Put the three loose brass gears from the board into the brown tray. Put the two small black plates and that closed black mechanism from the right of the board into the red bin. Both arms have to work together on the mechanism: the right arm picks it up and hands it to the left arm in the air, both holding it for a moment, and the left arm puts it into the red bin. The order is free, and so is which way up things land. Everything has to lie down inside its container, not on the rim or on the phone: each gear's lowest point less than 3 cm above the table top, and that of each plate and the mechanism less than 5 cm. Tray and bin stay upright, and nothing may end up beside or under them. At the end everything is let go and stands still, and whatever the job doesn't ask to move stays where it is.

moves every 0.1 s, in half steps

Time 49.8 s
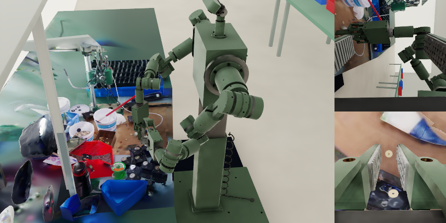C534 R471819657500600499560500580020e492734729 L481751595473516595501401517083e541753574 E500555

hold
hold
hold
R500502500
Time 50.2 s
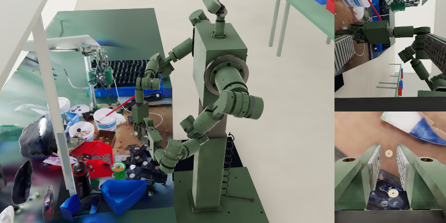C534 R471819657500600499560500580020e492734729 L481751595473516595501401517083e541753574 E500555

hold
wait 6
R502500500500500500495
R502500500500500500495
R500500500500500500491
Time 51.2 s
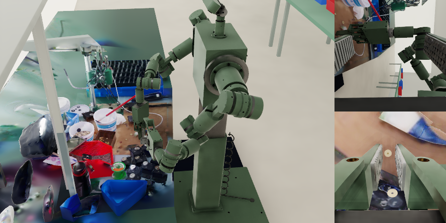C534 R471819658500600499560500580016e492734730 L481751595473516595501401517083e541753574 E500555

R500498500500500500492
R500498502500500500493
hold
hold
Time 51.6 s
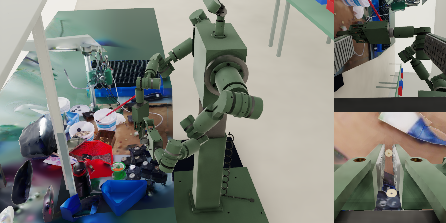C534 R471819658500600499560500580009e492734730 L480751595473516595501401517083e541753574 E500555

hold
R500486500
R500474500
R498462498e503500492
R498452498e503500490
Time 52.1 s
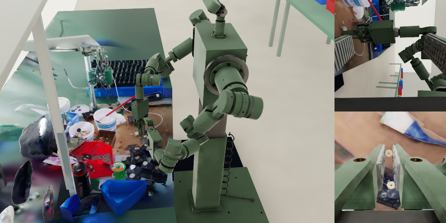C534 R471813658500600500560500580009e492734729 L481751595473516595501401517083e541753574 E500555

R502462496
R500470498
R500486500
hold
